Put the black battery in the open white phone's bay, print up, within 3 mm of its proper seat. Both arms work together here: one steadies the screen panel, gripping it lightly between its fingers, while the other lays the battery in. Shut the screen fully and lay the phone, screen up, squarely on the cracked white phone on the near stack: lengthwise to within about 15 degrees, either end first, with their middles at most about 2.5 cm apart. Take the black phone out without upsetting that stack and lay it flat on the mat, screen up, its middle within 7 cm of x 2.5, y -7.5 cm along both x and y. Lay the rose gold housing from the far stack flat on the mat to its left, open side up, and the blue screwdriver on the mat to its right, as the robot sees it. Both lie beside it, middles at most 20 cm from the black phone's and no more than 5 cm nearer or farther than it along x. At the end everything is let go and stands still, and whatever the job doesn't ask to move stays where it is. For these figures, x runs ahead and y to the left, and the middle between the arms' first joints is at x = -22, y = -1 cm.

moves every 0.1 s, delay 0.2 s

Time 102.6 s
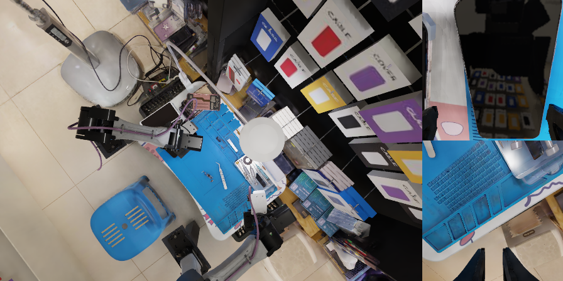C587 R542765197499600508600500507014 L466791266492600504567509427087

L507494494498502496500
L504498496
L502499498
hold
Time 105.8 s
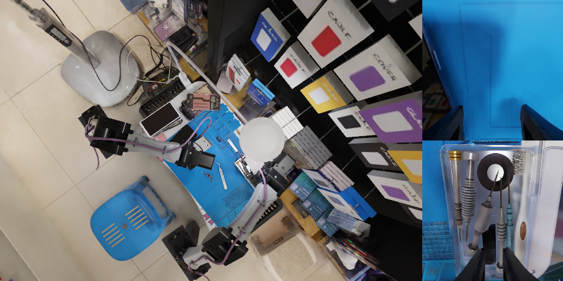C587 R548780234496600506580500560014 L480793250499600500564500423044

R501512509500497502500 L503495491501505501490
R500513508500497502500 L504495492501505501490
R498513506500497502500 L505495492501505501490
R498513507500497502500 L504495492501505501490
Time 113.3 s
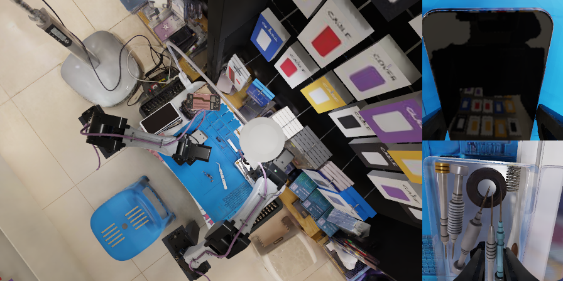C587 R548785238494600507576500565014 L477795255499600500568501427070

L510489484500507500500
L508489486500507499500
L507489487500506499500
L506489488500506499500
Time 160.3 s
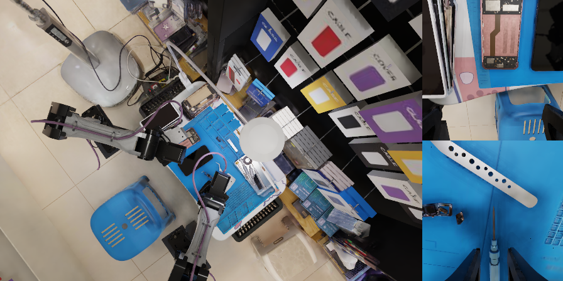C587 R505789214505600507576501435021 L460762259506600506558502418080

R504455447497500501500
R503456444497499502500
R501457444497498502500
R499458444497497503500
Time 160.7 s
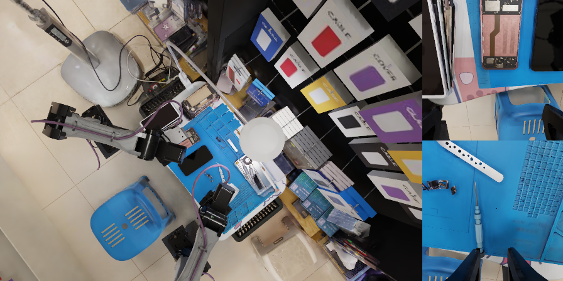C587 R508774205506599509575501434021 L460762259506600506558502418080

R497469462498497503500
R495480478499496502500
R493491491499496503500
R495494496500497502500
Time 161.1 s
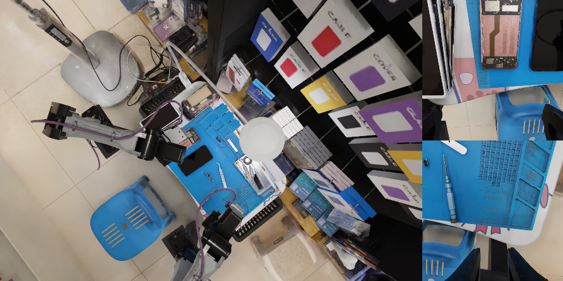C587 R510763190507600507574499432021 L460762259506600506558502418080

R497493499
R497493500
R498493501
R499495502
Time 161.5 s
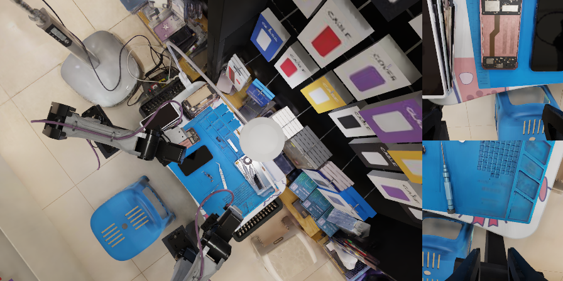C587 R509763189505600505576499435021 L460762259506600506558502418080

R499497501
hold
hold
hold
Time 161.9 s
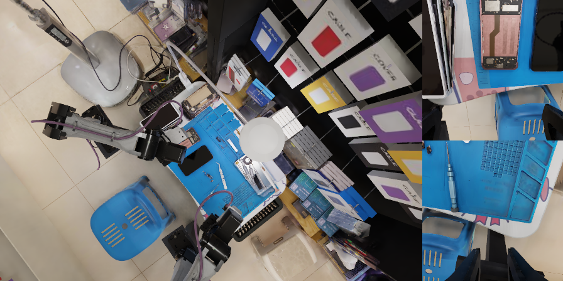C587 R508761189505600506576500435021 L460762259506600506558502418080

hold
R510503506500492500500
R519507511500484500500
R526511516500477500500
R529514519500472500500
R529513521501469499506
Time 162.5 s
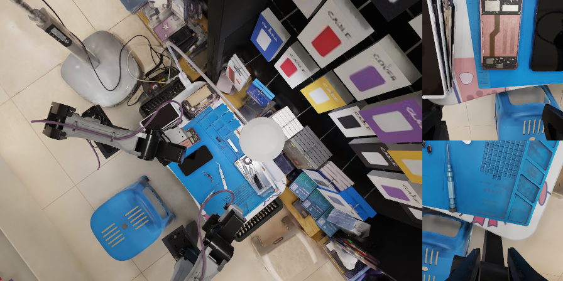C587 R511762190503600506580501441021 L460762259506600506558502418080

R530512522502468499506
R530513522502468499506
R530514521502468499500
R528516521502468499500
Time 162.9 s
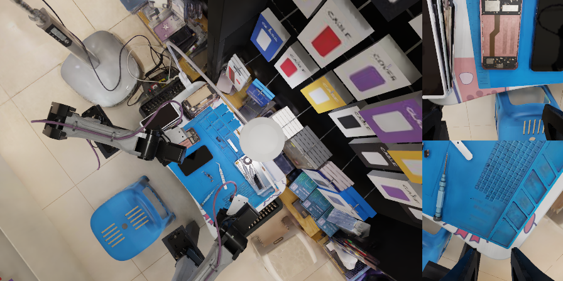C587 R520766195501600506593501464027 L460762259506600506558502418080

R527517520501468500500
R526518519501468500500
R526520519501468500500
R524522517501469500506
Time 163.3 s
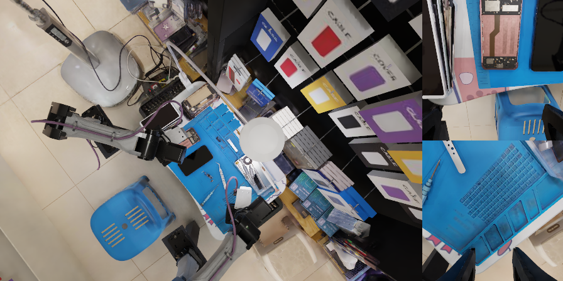C587 R528770201500600507600501493029 L460762259506600506558502418080

R522524517501469501506
R520525516501470501506
R517523514501473501500
R514521511501477501500
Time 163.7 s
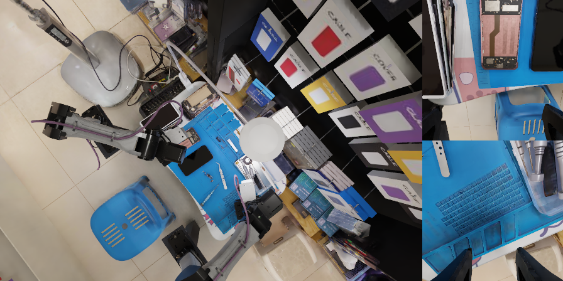C587 R536775206498600507598501522035 L460762259506600506558502418080

R508515507501484501500
R506514506500487501500
R505513505500489502500
R505514505500490502500
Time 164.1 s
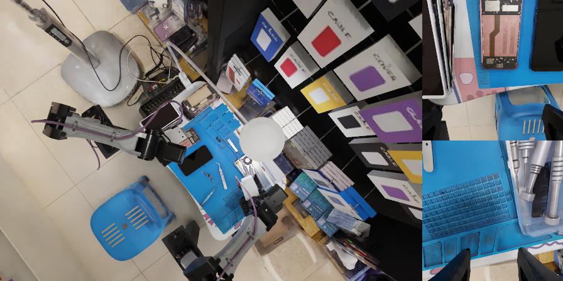C587 R541779209497600507591500541037 L460762259506600506558502418080

R505515504499490503500
R504515503499491503500
R504515504499491503500
R502515503499492503500
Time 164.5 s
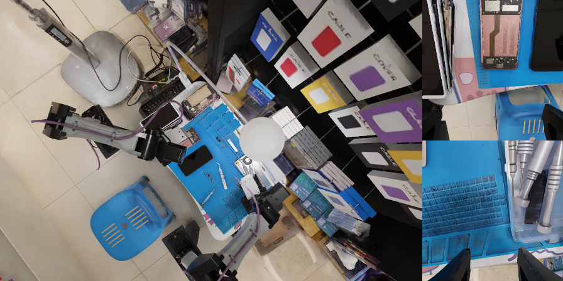C587 R543781210497600507587499550037 L460762259506600506558502418080

R500513501499495503500
R499511500499497503500
R498509500499498503500
R498509500
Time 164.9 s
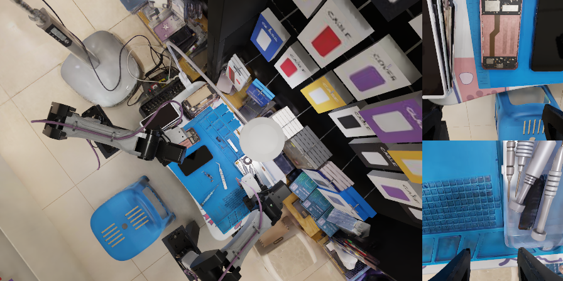C587 R544783211496600507583499556037 L460762259506600506558502418080

R497509499499500503500
R497510499499500503500
R497509499
R497506499
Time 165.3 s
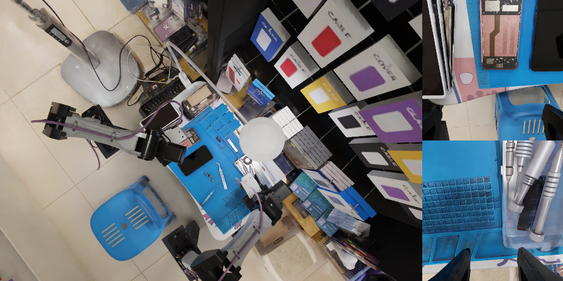C587 R545783212496600507582499557037 L460762259506600506558502418080

R498504499
R498502498
R498502498
R498502498
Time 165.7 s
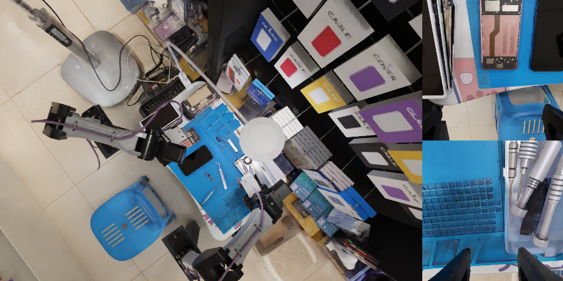C587 R544785212495600506582501557037 L460762259506600506558502418080

R498501498
R499501499
hold
hold
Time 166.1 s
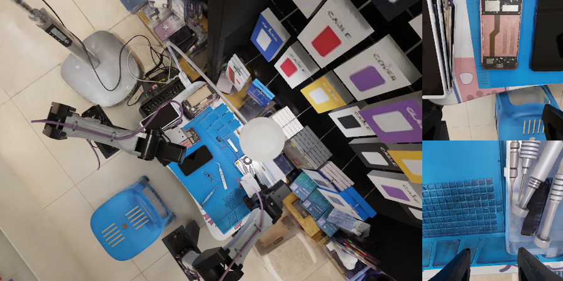C587 R544785211494600506582501557037 L460762259506600506558502418080

R499503500
R500505502
R500507503
R501509504
R500510503
R500509503
R500509503
